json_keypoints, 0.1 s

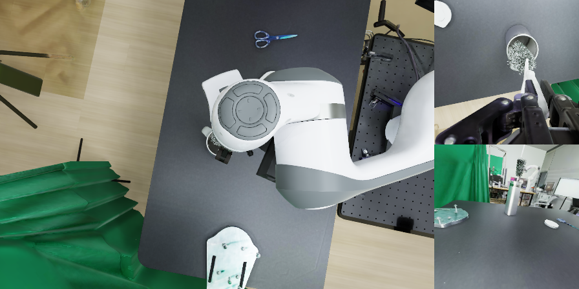R 626 172 526, 0 0 -100, 23 97 0, 12. Camera 647 236 1257, 1 -5 -100, -98 -21 0
{"arm": {"points": [626.4, 172.4, 646.0, 622.8, 156.8, 525.9, 630.0, 188.1, 526.0]}}

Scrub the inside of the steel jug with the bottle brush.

{"arm": {"points": [627.3, 171.9, 644.2, 625.0, 162.5, 524.2, 629.5, 182.0, 524.2]}}
